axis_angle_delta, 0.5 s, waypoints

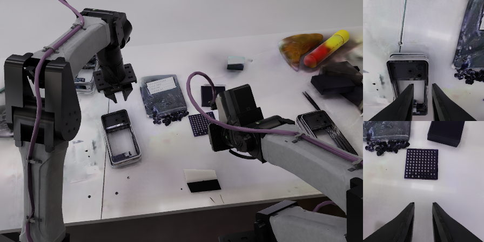R 273 -171 90, 59 9 -80, 12 -99 -2, 22. L 423 85 100, 2 1 -100, 21 -98 0, 21. Camera -123 -8 706, 59 -9 -81, -14 -99 0

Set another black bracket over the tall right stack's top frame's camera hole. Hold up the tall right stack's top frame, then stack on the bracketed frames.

right position: -3.9 -15.5 0.3; rotation: -0.01 -0.15 0.99 3.4; gripper: 2.2
left position: -0.4 -10.9 -5.2; rotation: -0.49 0.06 -0.87 5.1; gripper: 2.2
